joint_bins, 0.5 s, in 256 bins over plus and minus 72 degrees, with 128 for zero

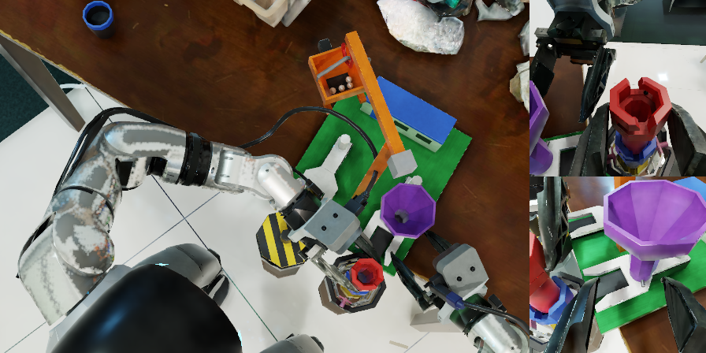R joints -46 -57 62 43 62 -26 68, 304 -129 83, 23 90 -37, 97 -25 -2, 48. L joints -50 31 -68 11 -44 -9 -34, 230 -102 105, -4 -97 -23, -100 4 -1, 40. Camera 82 -61 987, 18 16 -97, 66 -75 0

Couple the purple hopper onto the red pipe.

128 128 128 128 128 128 128 159 128 128 128 128 128 128 128 0
